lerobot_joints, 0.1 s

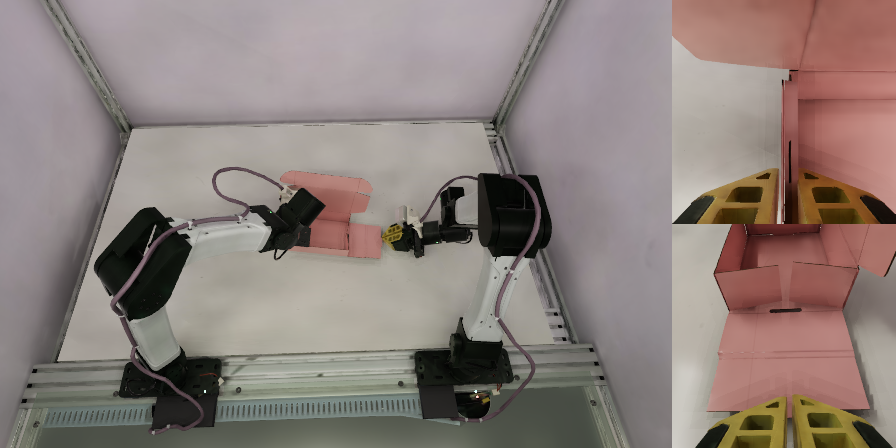R joints -5 115 50 -21 -68 -87, 313 -175 34, 10 92 -37, 99 -10 1, 0. L joints -46 103 62 -22 -26 -33, 333 63 67, 59 2 -80, -10 -99 -9, 6. Camera -179 -23 900, 53 -3 -85, -4 -100 1
{"right_j1.pos": -4.6, "right_j2.pos": 115.4, "right_j3.pos": 50.1, "right_j4.pos": -20.8, "right_j5.pos": -68.4, "right_j6.pos": -87.1, "right_grip.pos": 0, "left_j1.pos": -46.2, "left_j2.pos": 103.1, "left_j3.pos": 61.7, "left_j4.pos": -21.9, "left_j5.pos": -26.4, "left_j6.pos": -33.1, "left_grip.pos": 6}

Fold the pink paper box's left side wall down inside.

{"right_j1.pos": -4.8, "right_j2.pos": 114.9, "right_j3.pos": 49.3, "right_j4.pos": -23.0, "right_j5.pos": -68.8, "right_j6.pos": -88.9, "right_grip.pos": 0, "left_j1.pos": -50.1, "left_j2.pos": 108.9, "left_j3.pos": 73.0, "left_j4.pos": -38.7, "left_j5.pos": -35.7, "left_j6.pos": -35.0, "left_grip.pos": 0}
